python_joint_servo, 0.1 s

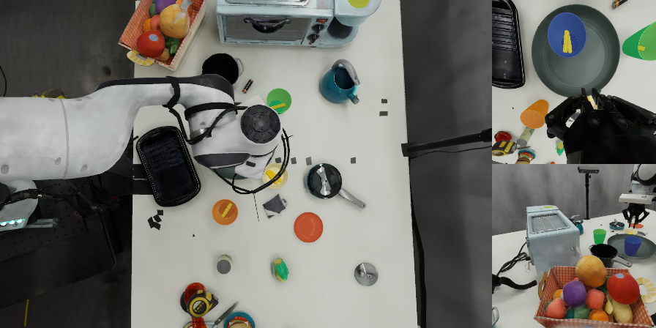R joints -3 48 -7 -83 4 131 70, 717 -103 112, 1 -3 -100, 98 18 0, 20. Camera 657 -183 938, 3 7 -100, 95 -32 0
arm.servo_j([-0.047, 0.830, -0.116, -1.443, 0.072, 2.289, 1.229])
arm.gripper.move(0.020)

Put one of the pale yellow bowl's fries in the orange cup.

arm.servo_j([-0.129, 0.863, -0.079, -1.400, 0.094, 2.312, 1.099])
